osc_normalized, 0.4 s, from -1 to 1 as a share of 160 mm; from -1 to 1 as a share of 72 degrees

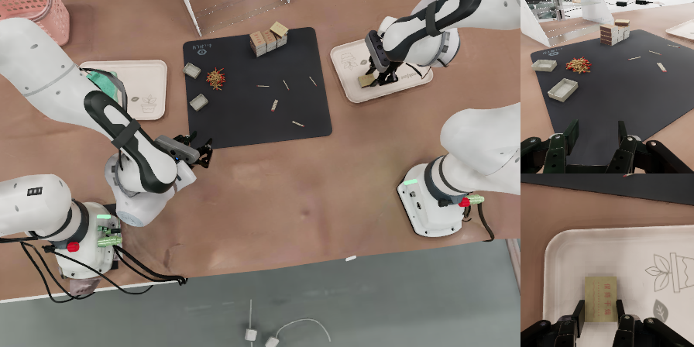R 380 -419 19, -5 25 -97, 98 18 0, 40. L 221 152 50, 73 -46 -50, -53 -85 0, 50. Camera -163 3 1040, 25 -2 -97, -11 -99 -1

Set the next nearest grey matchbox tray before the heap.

[0.014, 0.064, 0.191, 0.003, -0.001, -0.014, -0.09, 0.000, 0.000, 0.000, 0.000, 0.000, 0.000, -0.13]
